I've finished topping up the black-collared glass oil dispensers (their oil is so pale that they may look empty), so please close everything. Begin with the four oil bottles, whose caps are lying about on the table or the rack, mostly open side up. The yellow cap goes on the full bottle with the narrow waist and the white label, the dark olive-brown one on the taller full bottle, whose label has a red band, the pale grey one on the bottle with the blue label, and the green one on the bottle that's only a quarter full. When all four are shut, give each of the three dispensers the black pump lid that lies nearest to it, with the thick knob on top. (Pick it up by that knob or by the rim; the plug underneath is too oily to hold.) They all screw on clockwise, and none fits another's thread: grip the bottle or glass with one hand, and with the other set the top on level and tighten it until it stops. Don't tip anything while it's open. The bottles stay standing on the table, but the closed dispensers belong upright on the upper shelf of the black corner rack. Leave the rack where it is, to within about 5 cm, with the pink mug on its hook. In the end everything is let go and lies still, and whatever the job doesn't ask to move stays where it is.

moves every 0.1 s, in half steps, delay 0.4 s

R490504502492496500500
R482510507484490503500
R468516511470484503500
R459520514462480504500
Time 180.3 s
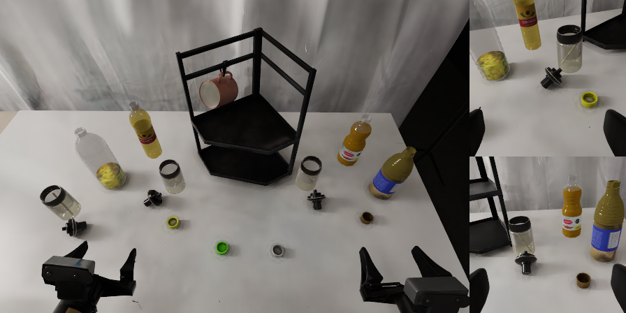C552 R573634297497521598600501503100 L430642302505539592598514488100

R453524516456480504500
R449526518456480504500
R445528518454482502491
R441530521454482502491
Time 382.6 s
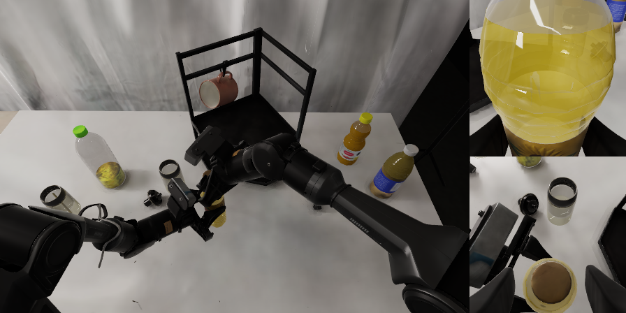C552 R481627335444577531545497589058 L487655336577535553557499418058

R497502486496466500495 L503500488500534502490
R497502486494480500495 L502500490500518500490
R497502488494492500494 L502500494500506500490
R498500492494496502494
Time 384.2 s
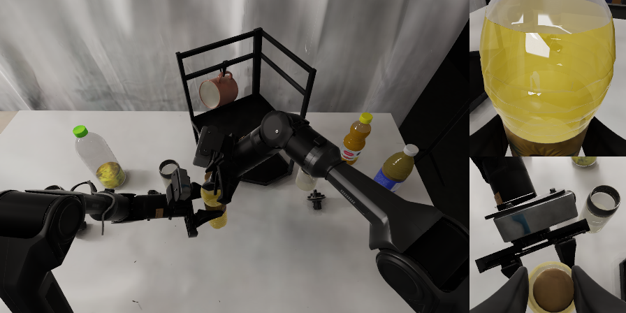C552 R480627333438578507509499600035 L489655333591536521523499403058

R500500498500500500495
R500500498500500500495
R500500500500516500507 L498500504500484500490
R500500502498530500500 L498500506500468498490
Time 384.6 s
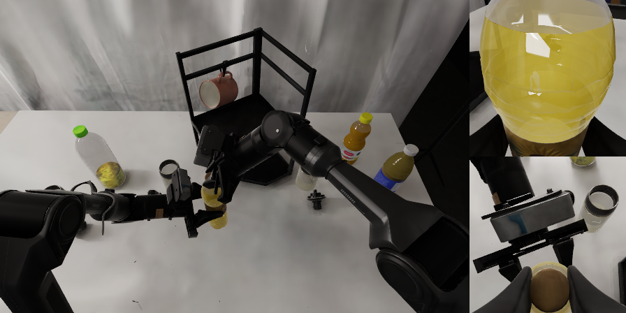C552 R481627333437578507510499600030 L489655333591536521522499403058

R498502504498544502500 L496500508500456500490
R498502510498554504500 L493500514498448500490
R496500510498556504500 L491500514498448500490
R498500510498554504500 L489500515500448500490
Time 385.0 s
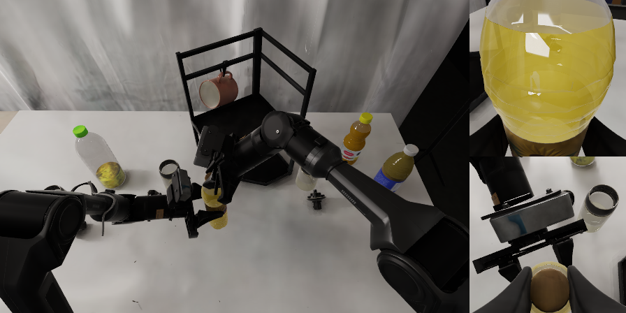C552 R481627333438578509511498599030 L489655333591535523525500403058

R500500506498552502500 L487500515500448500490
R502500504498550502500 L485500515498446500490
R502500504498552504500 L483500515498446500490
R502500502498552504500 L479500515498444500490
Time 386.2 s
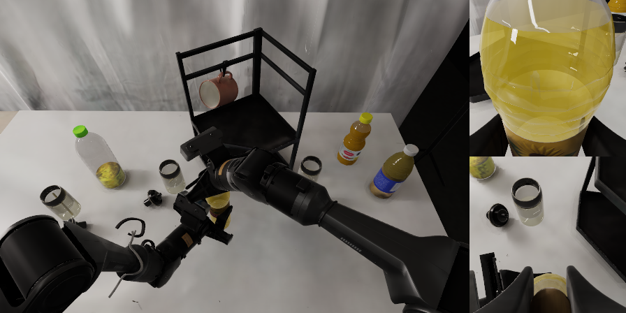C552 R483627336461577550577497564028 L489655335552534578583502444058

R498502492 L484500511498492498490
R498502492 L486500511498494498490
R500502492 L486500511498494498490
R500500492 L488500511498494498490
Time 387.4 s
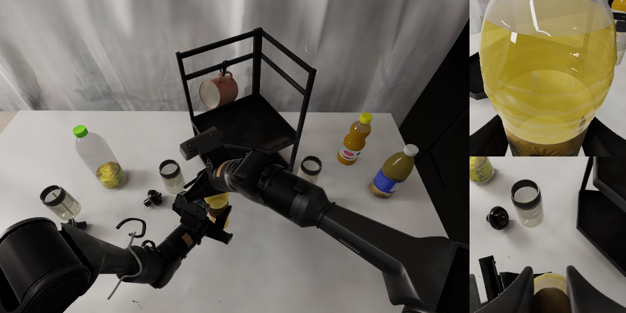C552 R482627336461577551578499562028 L488655335551536578584502445058

L490500508
L490500508
L490500508
L490500508
L490494510
L490488510
R500500496500500500526 L490488508
R502500498500500498526 L492490508500494496490
R504500504502500500514 L500488504
R505492518506502504500 L516488493506510504490
R505490520506502504500 L524488491508512504490
R503492518506502502500 L524488489508514506490
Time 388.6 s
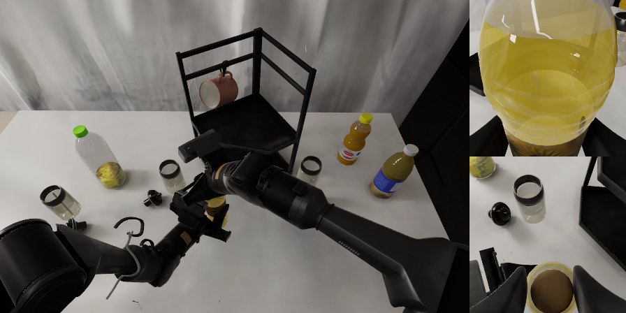C552 R482628334462579549578499563045 L485655337547537580586499450058

R503494514 L524490489508512504490
R502480508 L518490493506510502490
R502466502 L514488495506506500490
R508446494500498502500 L512490497504504498490
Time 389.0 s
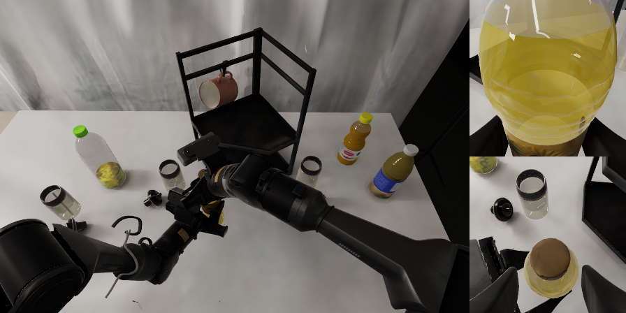C552 R482629333462579548578499563052 L483655338544538581588497453058

R515434485 L506490500
R529440477498486502500 L502490502
R539452470498476502500 L500490502
R547472468500466504500 L502474506508500496490
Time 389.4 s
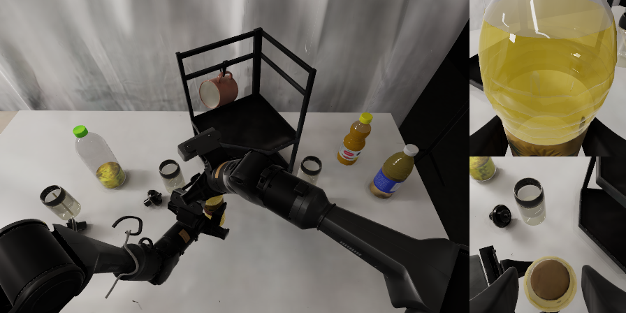C552 R482625335461577550578499562052 L485655337547538580586500449058

R549488466502462506500 L504456510510498494490
R547496466504462508500 L503430512510498496490
R541492468509464512500 L499412514508496496490
R541490468511466514500 L489408525504492498490
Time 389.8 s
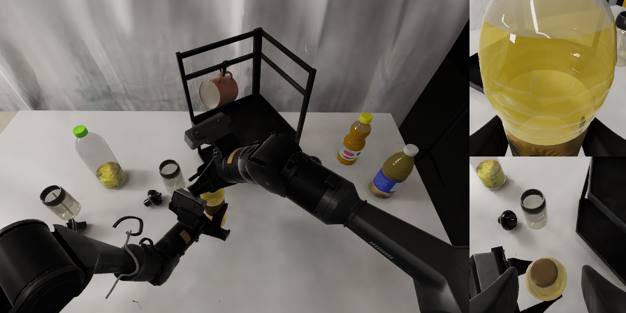C552 R487615332456576548574500567052 L485655336548538579586500449058

R539488468513468513500 L479414533500488500490
R539488466515470513500 L470422541498486500490
R537490466517470513500 L462426548498484500490
R523494475512478509500 L458428550498482500490
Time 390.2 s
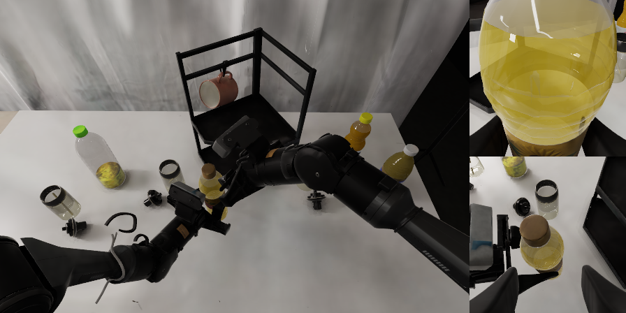C552 R496613327444573540559502580052 L486645337549533581586501448058

R507496484506486506500 L456428552498484500490
R497500486498492502500 L456426550500484498490
R495504488496496502500 L456426550500486498490
R495504488 L456426550500486498490
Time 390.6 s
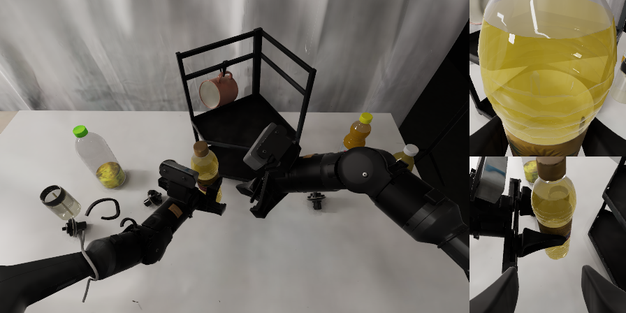C552 R503611323433565537547498588052 L482633343543534584589501454058

R496504490 L454426550500488498490
R496502492 L452432554502486498490
R498502494 L450438556502486498490
R498502496 L447452562502484498490
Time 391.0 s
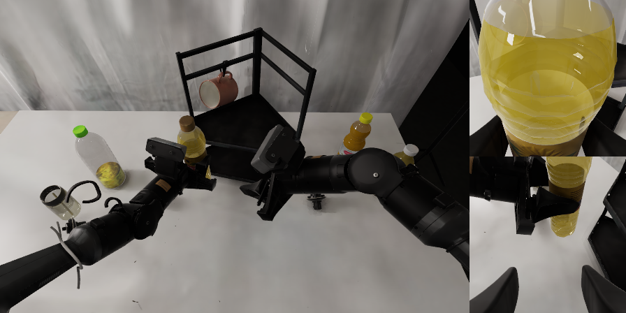C552 R504610323431563536544497590052 L475623352535535587592501462058

L445470569498482498490
L445488573496482498490
L447494574496482500490
L447496574498484498490
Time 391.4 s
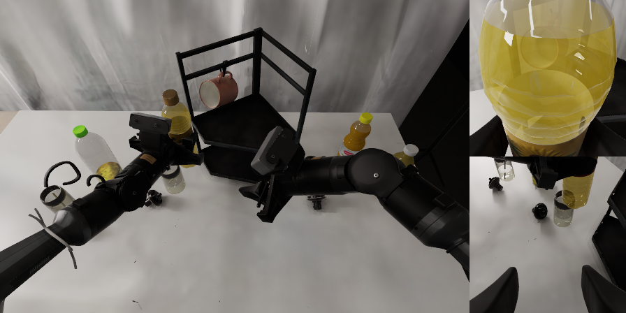C552 R503611322430563535544499590052 L467613360529534590595501469058

L447494574500484498490
L447498572500484498490
L449502572500484498490
L453518568500482498490
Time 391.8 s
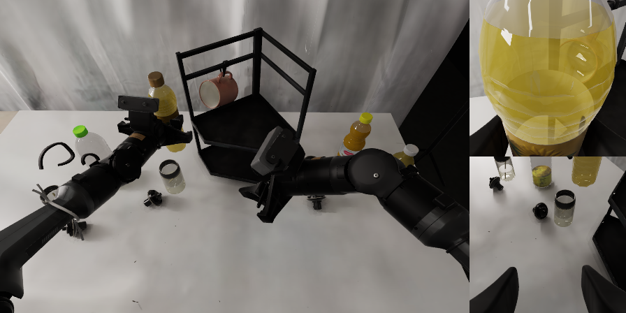C552 R503611322430563535543499590052 L458612372519535592598501479058

L457530562502478496490
L458544554502476496490
L460550548502474496490
L458552542504474498490
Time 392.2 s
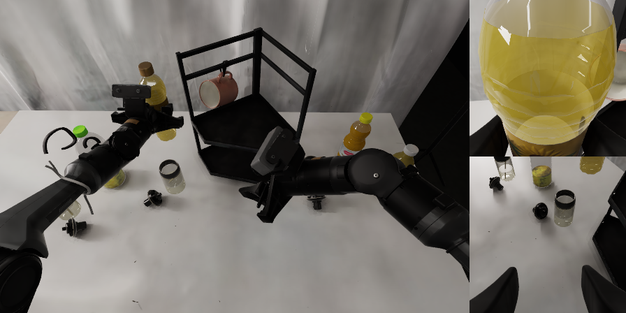C552 R503611322430563535543499590052 L449614384510536593599502489058

L454550538504472498490
L448542538506472498490
L444538539506472496490
L442536537506474496490
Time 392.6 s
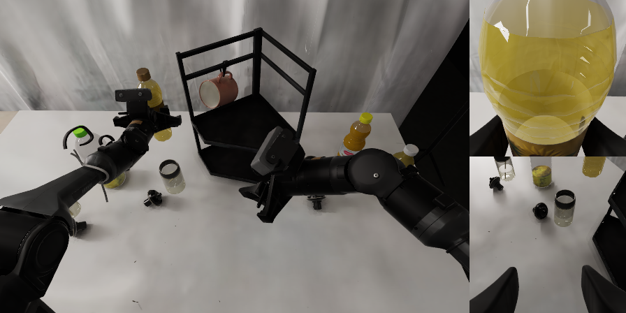C552 R503611322430563535543499590052 L442625392498537593600502502058

L437538533506476496490
L443544529506480496490
L455546522508484496490
L475532517508492496490
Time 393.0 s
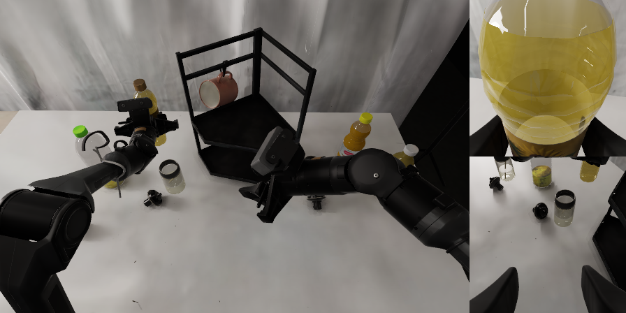C552 R503611322430563535543499590052 L434636397483537592599503517058

L489522515508496498490
L494518510506500498490
L496508508
L498508506
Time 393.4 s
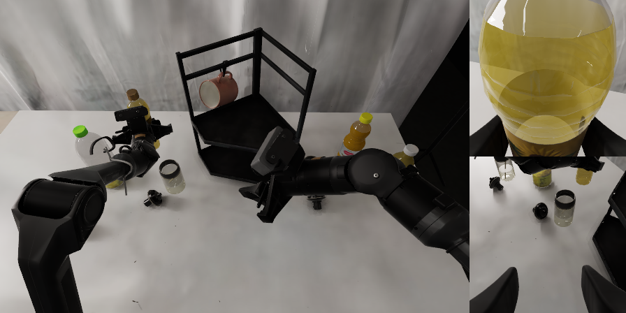C552 R503611322430563535543499590052 L425646400473536589596502528058

L496510504
L494506504
L496508502
L496508500500500500490
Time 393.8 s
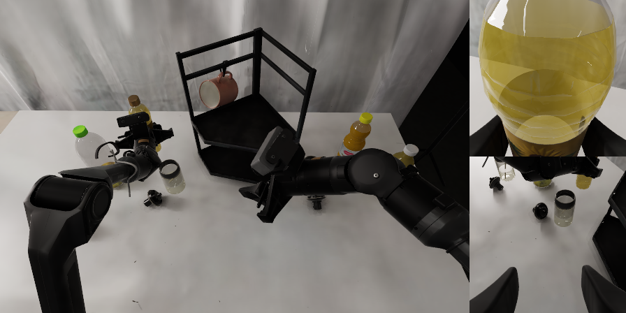C552 R503611322430563535543499590052 L425651401473535590596501528058

L496508500
L498510500498500498490
L498510500
L498506500
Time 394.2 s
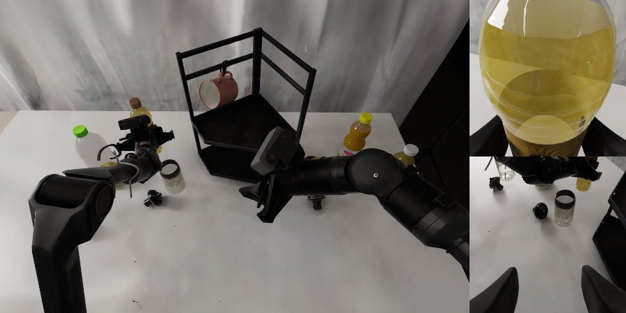C552 R503611322430563535543499590052 L425653401473535590596501528058

L498506500
L498506500
L498506500
L498506500
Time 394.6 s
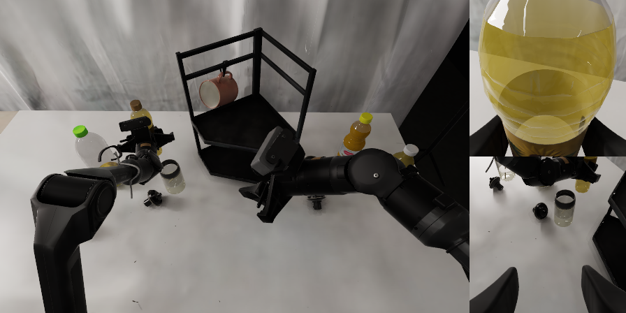C552 R503611322430563535543499590052 L424655400473536589596501529058

L498506500
L498506498
L498506498
L498506498
